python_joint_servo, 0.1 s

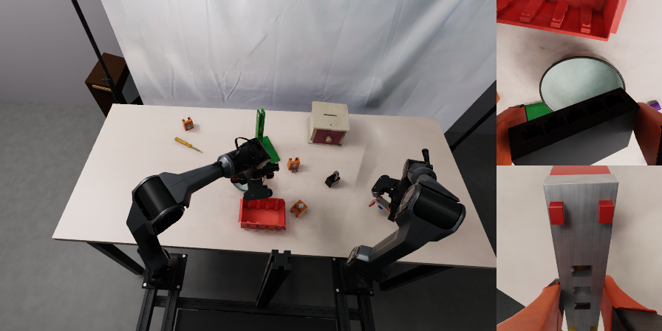R joints -30 94 -49 -16 54 -73, 193 -464 83, -15 -17 -97, 77 -64 0, 28. L joints -54 100 -80 13 67 116, 264 35 170, 27 3 -96, -17 98 -1, 82. Camera -193 48 943, 54 0 -84, 2 -100 2
right.servo_j([-0.520, 1.649, -0.850, -0.273, 0.944, -1.275])
right.gripper.move(0.028)
left.servo_j([-0.938, 1.739, -1.391, 0.230, 1.164, 2.016])
left.gripper.move(0.082)

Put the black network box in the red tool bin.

right.gripper.move(0.000)
left.servo_j([-0.998, 1.772, -1.388, 0.237, 1.143, 1.978])
left.gripper.move(0.040)
